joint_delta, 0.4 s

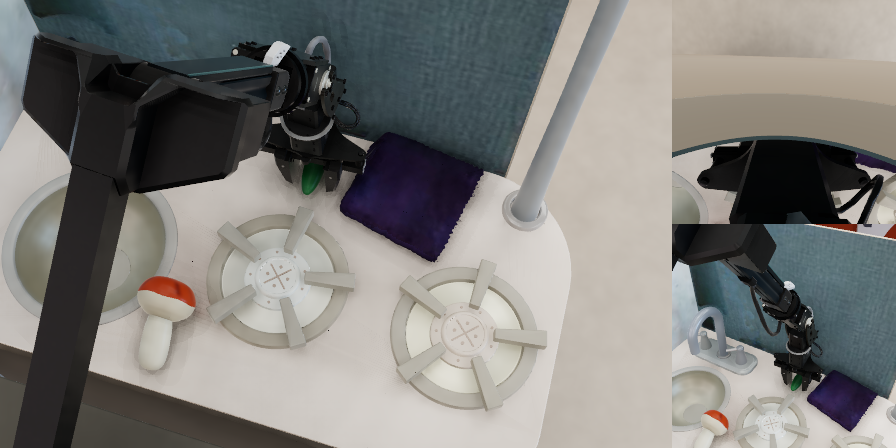R joints -7 49 -1 0 38 -6, 393 -52 17, 5 -1 -100, -3 -100 1, 33. Camera 12 -168 721, 42 10 -90, 24 -97 0

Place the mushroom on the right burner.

R503499494502512499502
